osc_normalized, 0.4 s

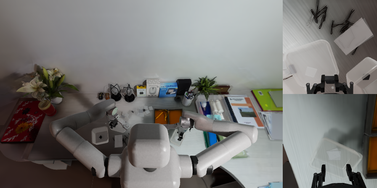R 276 -248 78, 0 0 -100, 100 -8 0, 48. L 365 247 90, -1 1 -100, -83 56 1, 21. Camera -140 40 1234, 57 0 -82, -1 -100 0

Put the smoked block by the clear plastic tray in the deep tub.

[0.000, 0.000, 0.000, 0.000, 0.000, 0.000, -0.38, -0.322, 0.455, 0.044, 0.000, 0.000, 0.000, 1.00]
